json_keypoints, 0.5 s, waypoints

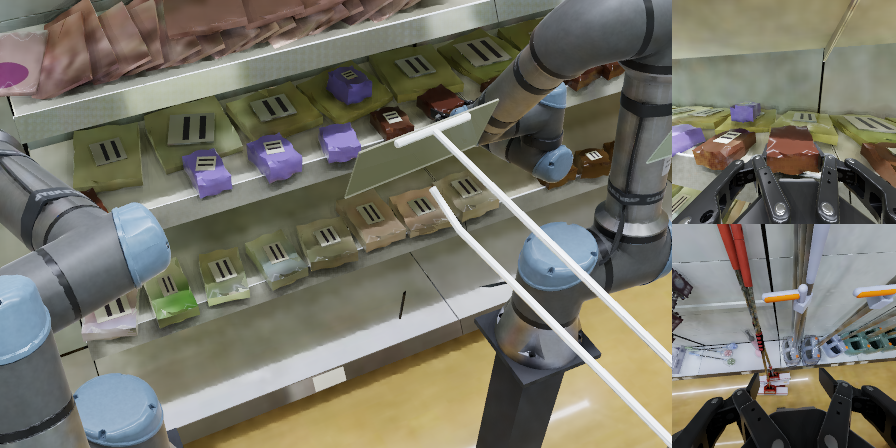R 379 -426 328, 49 -1 -87, -2 -100 0, 87. L -528 462 35, -97 -20 -14, -20 98 0, 66. Camera 716 -355 1080, -66 30 -69, 41 91 0
{"right": {"points": [320.6, -424.6, 432.6, 380.2, -372.0, 327.9, 378.0, -479.4, 327.8]}, "left": {"points": [-411.9, 485.9, 52.1, -536.9, 503.9, 35.1, -519.5, 419.8, 34.9]}}

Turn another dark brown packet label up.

{"left": {"points": [-416.8, 485.6, 83.4, -535.6, 508.9, 66.9, -535.8, 463.3, 66.8]}}
